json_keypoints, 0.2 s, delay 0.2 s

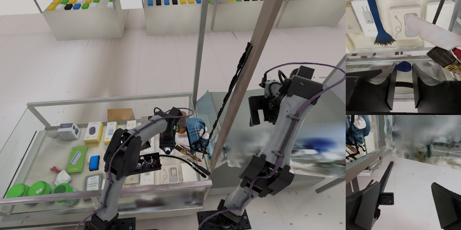R 273 -398 302, 47 2 -88, 2 -100 -1, 87. L 339 -23 21, 13 -1 -99, -8 -100 0, 26. Camera -118 -30 861, 63 -3 -77, -8 -100 -2
{"right": {"points": [217.6, -400.2, 408.3, 272.7, -344.7, 302.8, 274.3, -451.7, 301.6]}, "left": {"points": [322.9, -21.9, 140.3, 336.9, -45.9, 21.3, 340.7, -0.2, 21.4]}}

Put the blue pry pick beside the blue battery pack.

{"right": {"points": [217.4, -400.1, 408.4, 272.6, -344.5, 302.9, 274.2, -451.5, 301.7]}, "left": {"points": [322.6, -21.2, 145.2, 338.6, -43.0, 26.6, 341.9, -3.9, 26.4]}}
